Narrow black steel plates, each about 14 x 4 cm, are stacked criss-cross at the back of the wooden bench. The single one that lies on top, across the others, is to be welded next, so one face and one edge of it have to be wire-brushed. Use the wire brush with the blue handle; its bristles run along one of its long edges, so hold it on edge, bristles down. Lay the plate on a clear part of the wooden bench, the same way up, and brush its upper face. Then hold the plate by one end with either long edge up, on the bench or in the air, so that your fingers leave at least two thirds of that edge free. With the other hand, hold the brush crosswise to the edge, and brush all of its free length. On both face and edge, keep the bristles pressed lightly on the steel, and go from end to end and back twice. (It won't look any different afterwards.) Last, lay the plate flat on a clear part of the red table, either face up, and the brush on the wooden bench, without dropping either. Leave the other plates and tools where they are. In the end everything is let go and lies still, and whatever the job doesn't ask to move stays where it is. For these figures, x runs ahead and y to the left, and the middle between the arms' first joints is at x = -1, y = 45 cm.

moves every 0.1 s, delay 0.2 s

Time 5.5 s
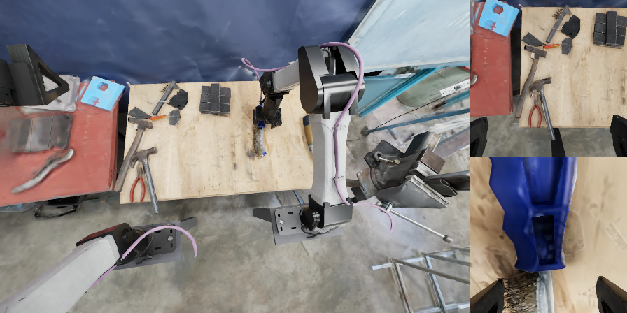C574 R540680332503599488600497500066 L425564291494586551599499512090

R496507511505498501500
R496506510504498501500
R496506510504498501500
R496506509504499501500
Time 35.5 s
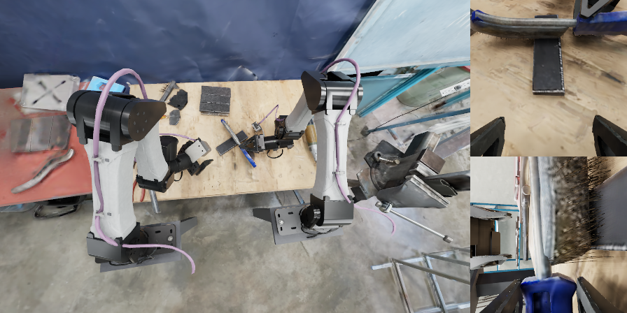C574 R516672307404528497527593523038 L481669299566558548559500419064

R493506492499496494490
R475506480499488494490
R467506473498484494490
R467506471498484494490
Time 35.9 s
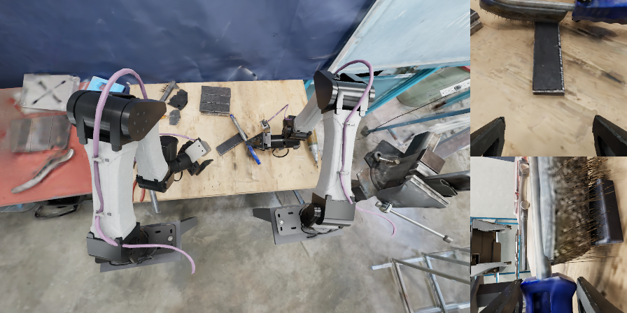C574 R520672310404528503528593522038 L481669299566558548559500419064

R470506472498485494490
R471506473499486494490
R471505474499486494490
R471505474499486494490
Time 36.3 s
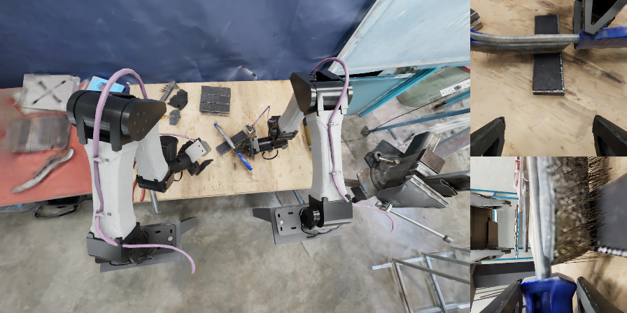C574 R508672301405529486524593528038 L481669299566558548559500419064

R470505476499486494490
R493507494500496494490
R514508512500505495490
R533507526500514495490
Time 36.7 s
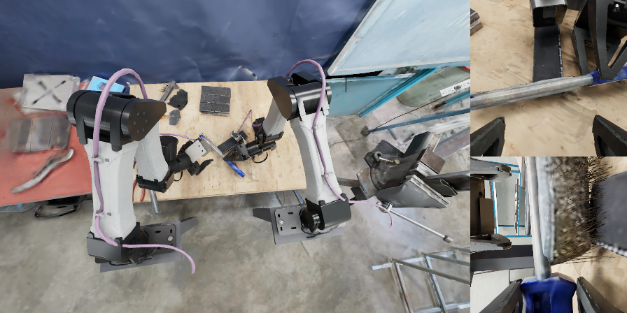C574 R499672291409529470520593531038 L481669299566558548559500419064

R540507530500517495490
R540508527500516495490
R537508523500514495490
R536508522500513495490
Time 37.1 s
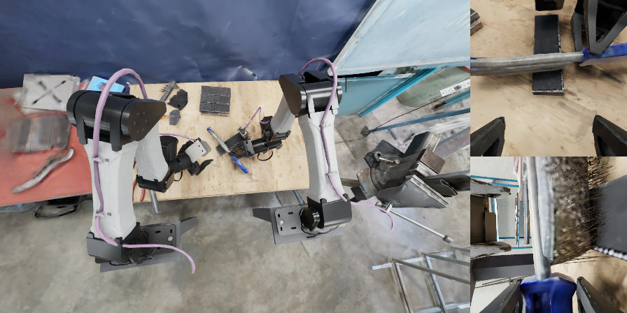C574 R506672299406529482523593527038 L481669299566558548559500419064

R537508522499514495490
R536508521499513495490
R532508519498512495490
R526508515498510495490
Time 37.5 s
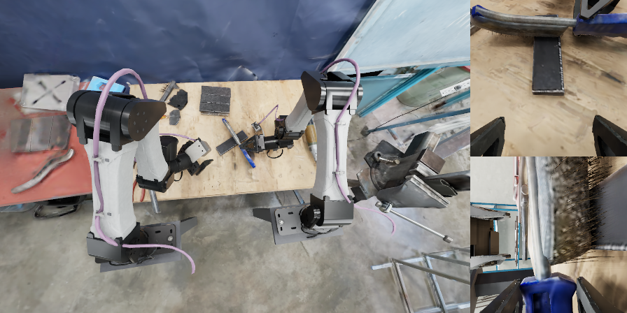C574 R516672307404529497527593524038 L481669299566558548559500419064

R516499508498506495490
R509490504498503495490
R505484502498501495490
R505477506499501495490
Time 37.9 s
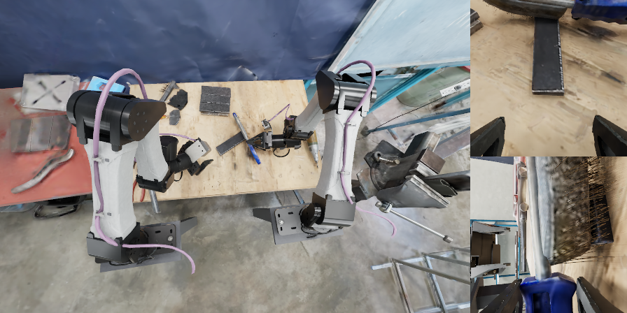C574 R522672311404529506529593521038 L481669299566558548559500419064

R505480509500501496490
R504486509501501496490
R504493506500501496490
R504496504499501496490
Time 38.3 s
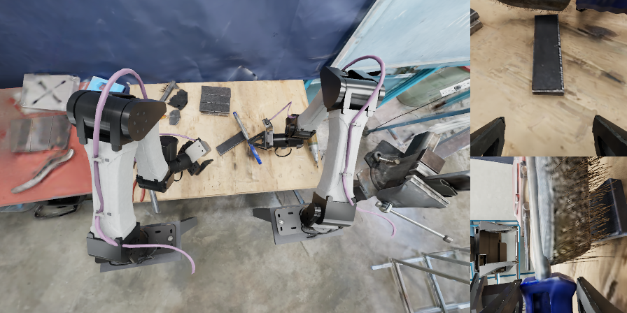C574 R523668311405530506531593520038 L481669299566558548559500419064

R504496505500501496490
R504495506500501497490
R504495506
R503496505
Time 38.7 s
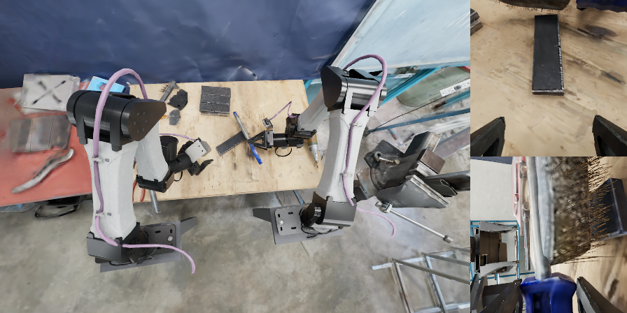C574 R523668311405531506532593519038 L481669299566558548559500419064

R502499502
hold
hold
hold
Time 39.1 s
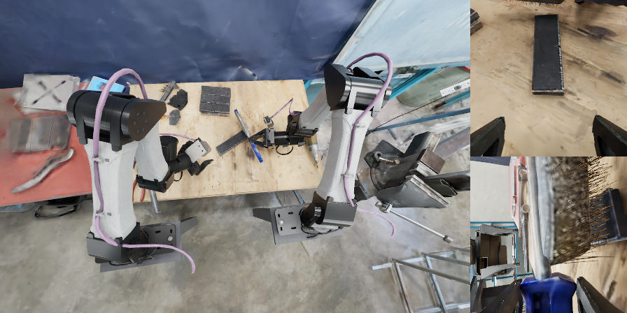C574 R523667312406533507534592519038 L481669299566558548559500419064

hold
R500492500 L503502502
R499483500 L506504505
R499469503 L512508509
R498459507502499501490 L516510513
R498457508 L519511512
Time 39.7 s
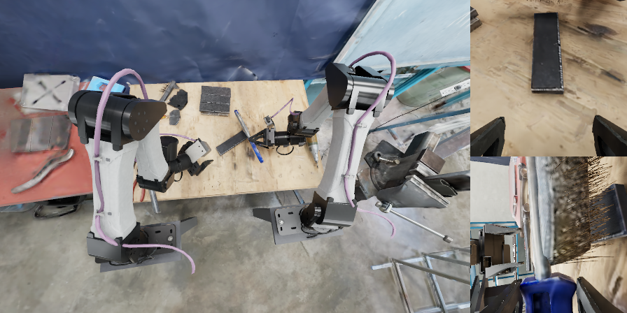C574 R523664312406533507534592518038 L481670299565558548559500419064

R496457506501499502490 L519512511
R495458503499499503490 L518513511
R495457503498499504490 L518513512500498500500
R495467502498499504490 L513510509
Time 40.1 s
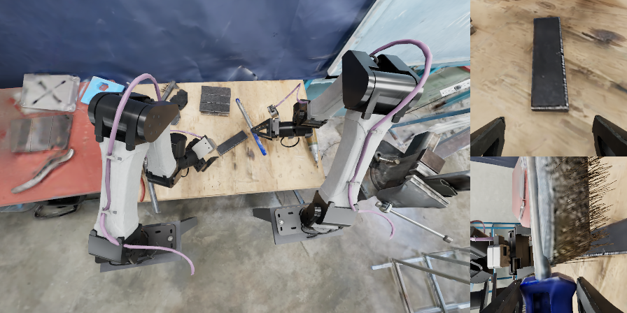C574 R524650316406533508534591522038 L486673304566558548558501419064

R494465503498499505490 L512510508
R493461505498499505490 L513509509
R493452508499499506490 L516510512
R493458510501499506490 L513509508
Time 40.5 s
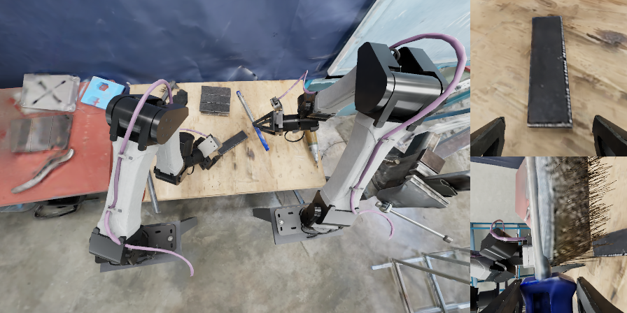C574 R524640317406533508534592521038 L490677307566558548559501419064

R493460509501499506490 L509509504
R493466506499498506490 L506510502
R493467505499498506490 L506510502
R493468507501498506490 L507508502
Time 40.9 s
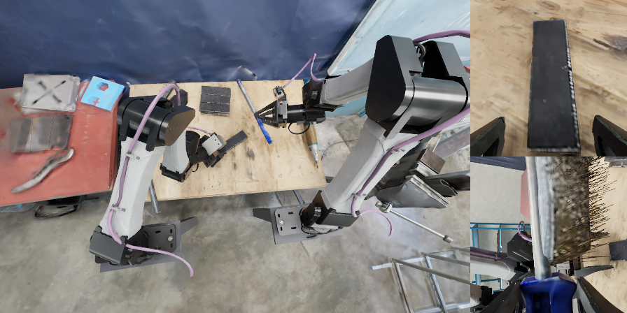C574 R523629319405531508532592521038 L493680310565558549559501419064

R494471506502499505490 L506506502
R493476504503499505490 L506504501
R494478505503499505490 L505503501
R494480505502499505490 L505503501
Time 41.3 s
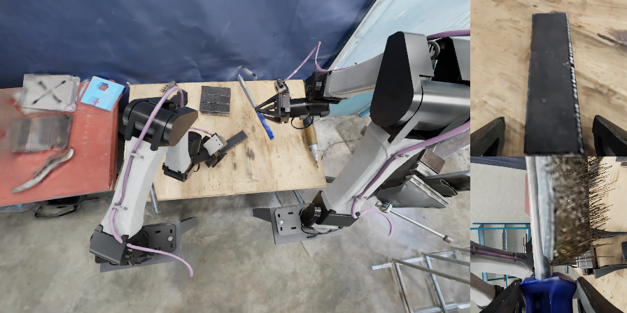C574 R523622320405530507531593520038 L494683310565558549560501420064

R494481505502499504490 L505503501
R494480506503499504490 L505503501
R494479507503499504490 L505503500
R495481507503499504490 L505502500
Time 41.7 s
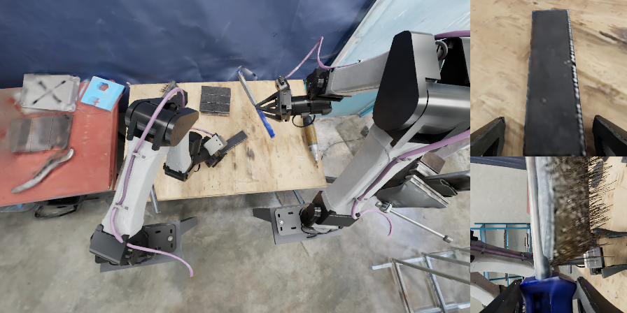C574 R523619320405530507530593519038 L494684310565558549560500420064

R495484506503499504490 L505501500
R495487505502499504490 L505499501
R495488504503499504490 L505499501
R495489505503499504490 L505499501
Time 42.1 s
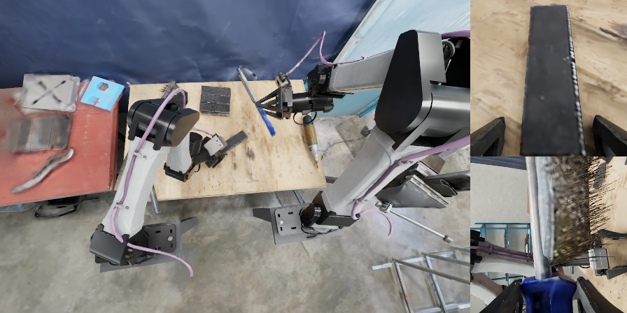C574 R523617321405530507530593520038 L494685310565559548560500420064

R495489505503499504490 L504499501
R496490505503499504490 L502499502
R497493503502499503490 L501499502
R499497501
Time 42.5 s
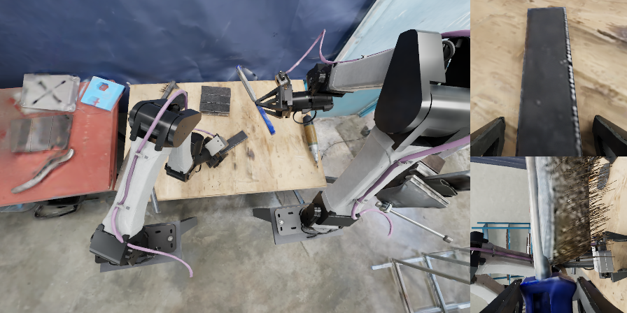C574 R522616322404528506529594520038 L495685310565559548559500420064

hold
hold
hold
hold
